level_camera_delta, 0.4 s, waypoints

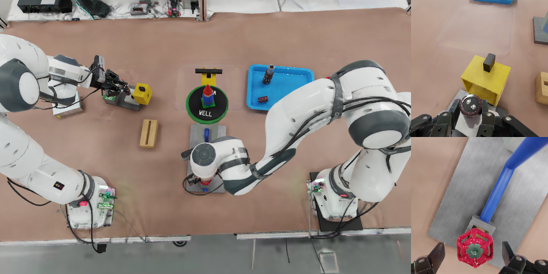R -18 1043 224, 0 100 1, 91 0 41, 76. L -395 1007 647, 71 69 15, 20 1 -98, 29. Camera 1120, -2 93 37, 100 2 0

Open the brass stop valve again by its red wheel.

R500497501501500500501 L514515507501500492471
